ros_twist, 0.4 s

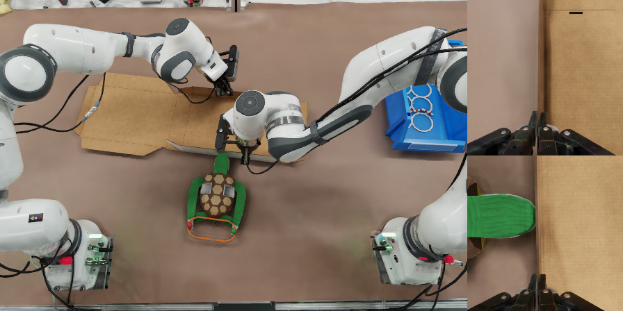R 284 -25 48, 0 -1 -100, 99 -13 0, 3. L 533 36 48, -5 -38 -92, -99 12 1, 3. Camera -96 21 1036, 36 0 -93, -1 -100 0

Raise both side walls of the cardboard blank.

right_twist: {linear: {x: -0.001, y: -0.001, z: 0.000}, angular: {x: 0.00, y: 0.00, z: 0.00}}
right_gripper: {position: 0.000}
left_twist: {linear: {x: 0.000, y: 0.000, z: 0.000}, angular: {x: 0.00, y: 0.00, z: 0.00}}
left_gripper: {position: 0.000}
